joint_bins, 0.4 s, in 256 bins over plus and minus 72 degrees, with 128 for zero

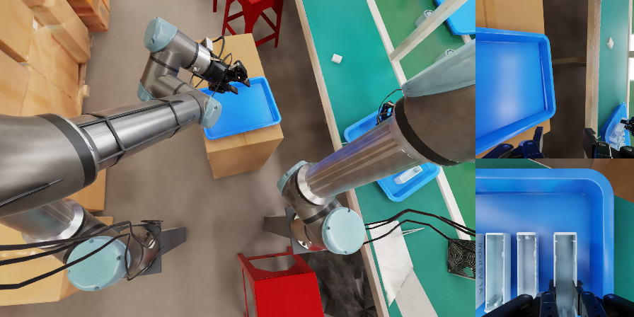R joints 29 -78 120 -132 -90 6, 347 -657 56, 0 0 -100, 92 40 0, 23. L joints 52 -70 113 -165 -123 132, 492 -99 162, 0 -70 -71, 0 -71 70, 50. Camera 68 -3 764, 27 -9 -96, -11 -99 6

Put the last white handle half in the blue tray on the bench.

127 130 129 124 128 127 0 128 128 128 128 128 128 144
